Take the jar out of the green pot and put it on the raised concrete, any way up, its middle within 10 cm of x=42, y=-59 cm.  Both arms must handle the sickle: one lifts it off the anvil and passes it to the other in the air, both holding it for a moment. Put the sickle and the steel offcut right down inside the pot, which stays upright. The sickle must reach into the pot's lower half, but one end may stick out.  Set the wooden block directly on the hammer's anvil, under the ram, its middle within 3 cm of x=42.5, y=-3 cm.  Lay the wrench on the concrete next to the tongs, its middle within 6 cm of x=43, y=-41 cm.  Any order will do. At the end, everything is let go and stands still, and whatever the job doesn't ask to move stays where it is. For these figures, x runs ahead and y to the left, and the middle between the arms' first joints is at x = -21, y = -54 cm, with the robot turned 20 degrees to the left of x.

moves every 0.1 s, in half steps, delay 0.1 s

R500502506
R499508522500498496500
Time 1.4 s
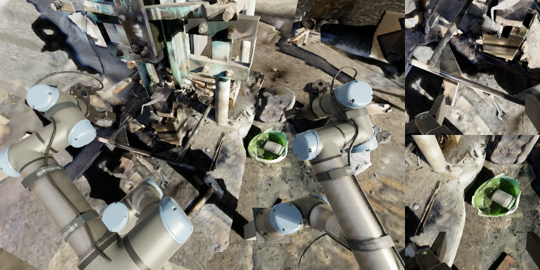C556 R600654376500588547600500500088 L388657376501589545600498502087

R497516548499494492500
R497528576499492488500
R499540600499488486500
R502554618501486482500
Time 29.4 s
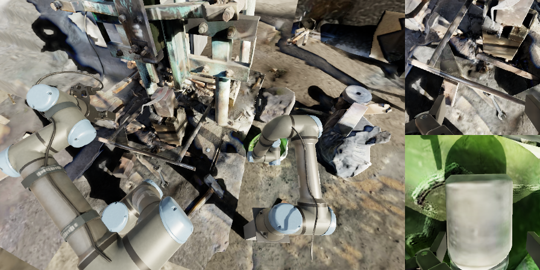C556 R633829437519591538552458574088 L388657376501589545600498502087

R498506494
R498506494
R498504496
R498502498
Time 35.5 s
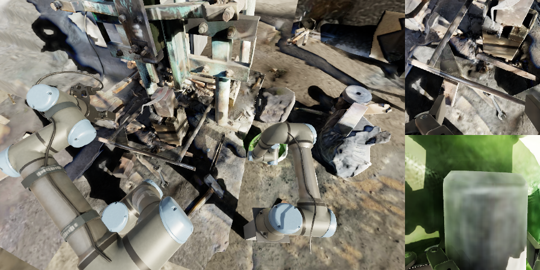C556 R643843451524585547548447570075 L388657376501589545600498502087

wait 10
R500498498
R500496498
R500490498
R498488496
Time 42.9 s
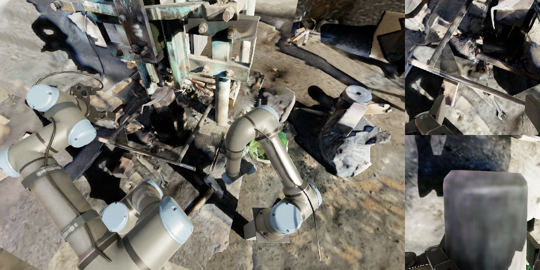C556 R563805421513584553527445579075 L388657376501589545600498502087

R500504500
R500506500
R500506500
R500506500
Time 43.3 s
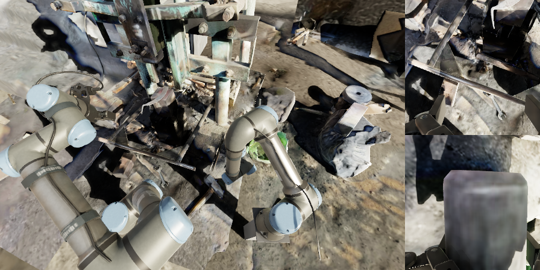C556 R563806421513584553527445579075 L388657376501589545600498502087

R498504500
R498506500
R498506500
R500506498
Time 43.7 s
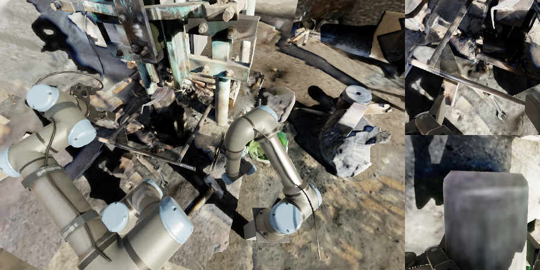C556 R563806421514583553527445579076 L388657376501589545600498502087

R500506498
R500506498
R500506496
R500504496
R500504496
R500504496
R500504496
R500504496
R500504496
R500504496
R500504496
R500504496
R500504496
R500502498500500500514
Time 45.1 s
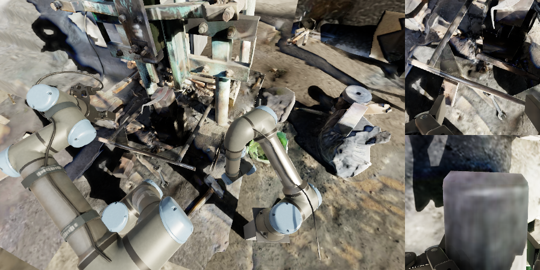C556 R563806421513583554527445579075 L388657376501589545600498502087

R500500500500500500513
R500500500500500500513
R500500500500500500509
R500496498
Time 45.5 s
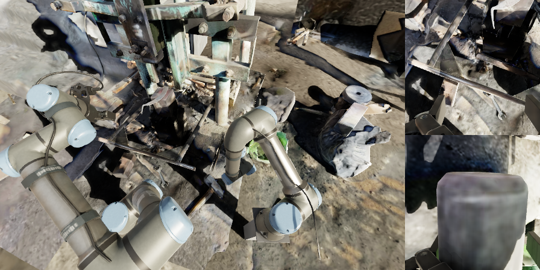C556 R563806421514583554527445579088 L388657376501589545600498502087

R498494496
R497488488
R495480486
R495476484
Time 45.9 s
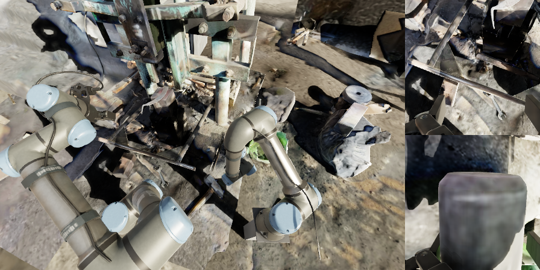C556 R563805420514583554527445579088 L388657376501589545600498502087

R495476484
R495474484
R495472482
R495472484
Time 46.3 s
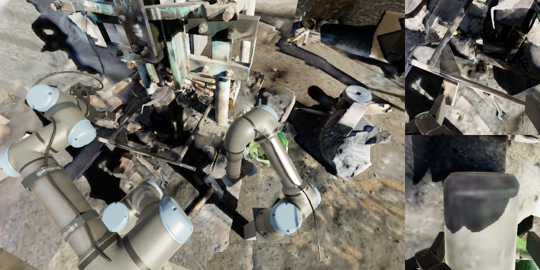C556 R562801417514583554527445579088 L388657376501589545600498502087

R495472482
R495472484
R495470484
R495476488
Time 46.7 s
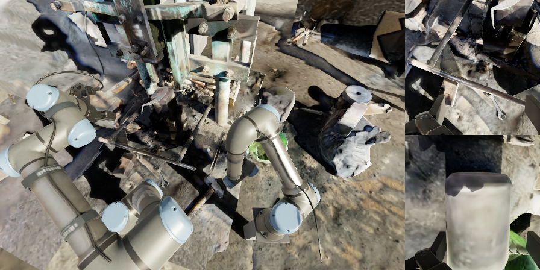C556 R561796414514583554527445579088 L388657376501589545600498502087

R497482490
R498490494
R500494498
hold
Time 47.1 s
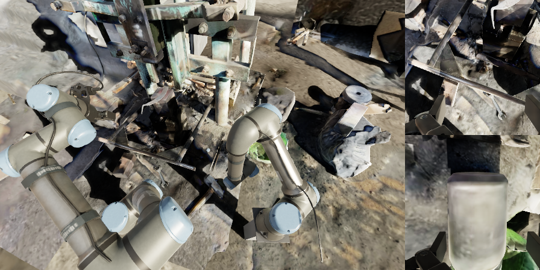C556 R561794412513583554527445579088 L388657376501589545600498502087

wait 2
R476500504497506508500
R427502513490520527500
R381498518483532543500
R389492516485530539500
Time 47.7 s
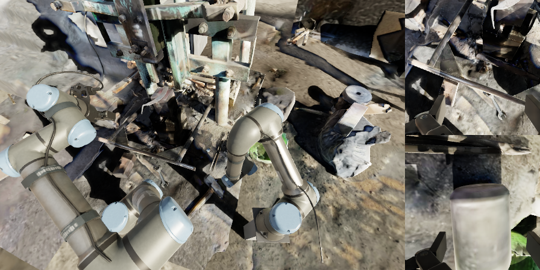C556 R553794413509586550538451578088 L388657376501589545600498502087

R440492506491516521500
R484496501498504506500
hold
hold
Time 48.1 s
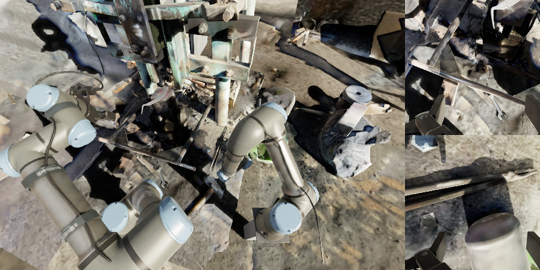C556 R542793415502590544552461576088 L388657376501589545600498502087

hold
R480508503496504506500
R431526511488514523500
R371546517477526542500
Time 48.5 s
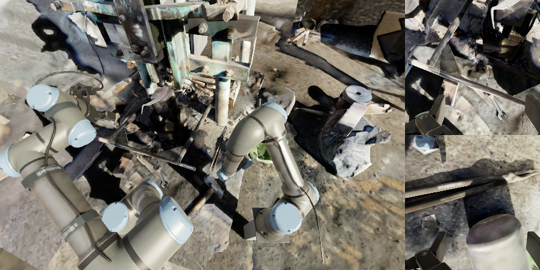C556 R540794415500590543554464576088 L388657376501589545600498502087

R337552515467532552500
R342542511467532548500
R390526505474522534500
R448512502487510515500
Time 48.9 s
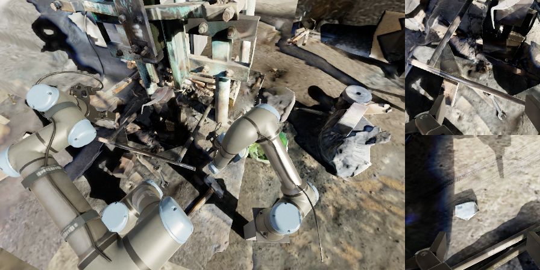C556 R513801418479594528574496567088 L388657376501589545600498502087

R488506499
hold
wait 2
R498506502500500500494
R496508502500500500494
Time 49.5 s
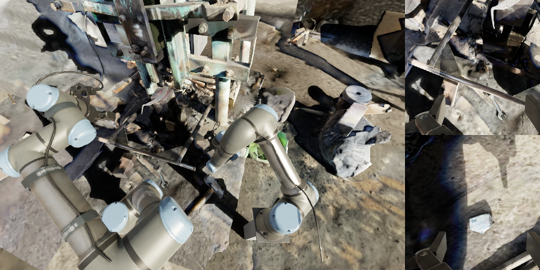C556 R509802418476594525576502565088 L388657376501589545600498502087

R494514504500500500479
R494516504500500500484
R494516504500500500485
R494512502
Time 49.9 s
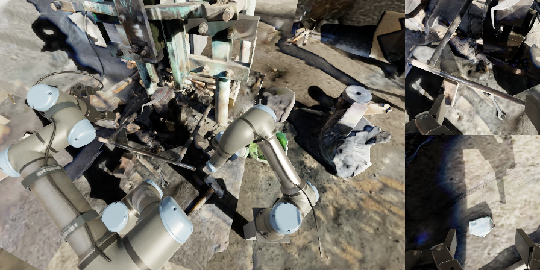C556 R508805419476594525576502565067 L388657376501589545600498502087

R494512502500500500490
R494512502500500500490
R496512502500500500490
R496512502
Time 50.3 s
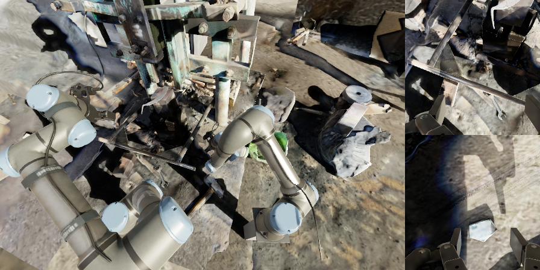C556 R508807419476594525576502565057 L388657376501589545600498502087

R496510500
R496508500
R498508500
R498508500
